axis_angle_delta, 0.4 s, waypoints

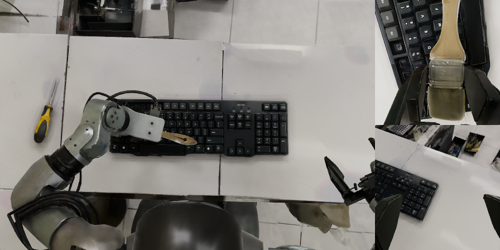R 177 -275 242, 74 34 -58, 41 -91 -1, 82. L 218 128 63, -8 -32 -94, -98 21 1, 37. Camera 164 13 878, 8 1 -100, 4 -100 -1

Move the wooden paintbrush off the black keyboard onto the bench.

right position: 0.0 0.0 0.0
left position: -1.2 6.0 1.0; rotation: -0.02 0.00 1.00 28.7; gripper: 0.0
